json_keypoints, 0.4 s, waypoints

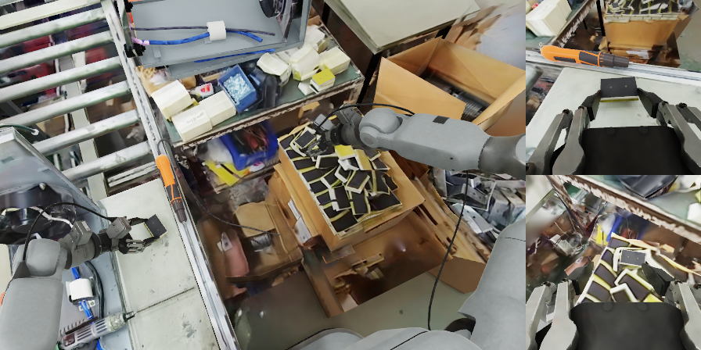R 641 -273 48, 50 27 -82, 48 -88 1, 86. L 567 282 41, 18 -68 -71, -97 -26 0, 63. Camera 164 103 1012, 40 -18 -90, -40 -91 0
{"right": {"points": [580.8, -305.2, 146.9, 615.3, -226.4, 48.0, 666.3, -318.8, 48.5]}, "left": {"points": [544.6, 363.7, 125.8, 526.4, 271.1, 40.8, 606.9, 292.4, 41.2]}}

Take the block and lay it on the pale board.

{"right": {"points": [587.1, -322.4, 123.7, 629.0, -247.0, 24.8, 671.2, -344.4, 25.4]}, "left": {"points": [545.4, 373.2, 103.0, 532.3, 281.8, 18.2, 602.7, 300.7, 18.3]}}
